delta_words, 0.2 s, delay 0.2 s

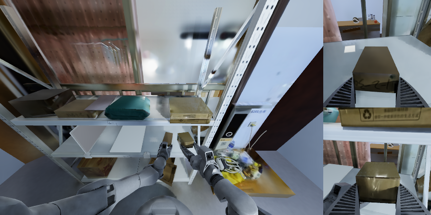R 175 530 368, -20 37 91, 98 0 21, 80. L 54 779 545, 21 50 84, 97 -1 -23, 87. Base. Camera 838, 0 54 84, 100 -1 0

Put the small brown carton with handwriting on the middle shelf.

R right 0 tipaway 0 close 11 L left 2 down 22 near 5 close 10 B500500500
